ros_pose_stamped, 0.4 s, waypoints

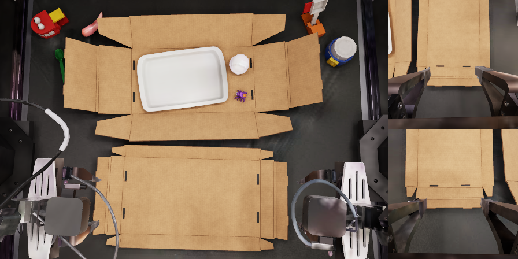R -80 -189 168, 2 47 -88, 100 -4 0, 68. L -75 186 162, -2 -48 -88, -100 2 2, 68. Camera -10 5 717, 12 0 -99, 0 -100 0
right_pose: {position: {x: -0.0802, y: -0.1886, z: 0.1681}, orientation: {x: -0.700, y: -0.673, z: -0.172, w: 0.167}}
right_gripper: {position: 0.0684}
left_pose: {position: {x: -0.0750, y: 0.1858, z: 0.1624}, orientation: {x: 0.679, y: -0.691, z: 0.168, w: 0.183}}
left_gripper: {position: 0.0678}

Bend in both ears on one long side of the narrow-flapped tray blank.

right_pose: {position: {x: -0.0800, y: -0.1893, z: 0.1673}, orientation: {x: -0.699, y: -0.672, z: -0.172, w: 0.174}}
left_pose: {position: {x: -0.0770, y: 0.1867, z: 0.1670}, orientation: {x: 0.678, y: -0.693, z: 0.170, w: 0.177}}
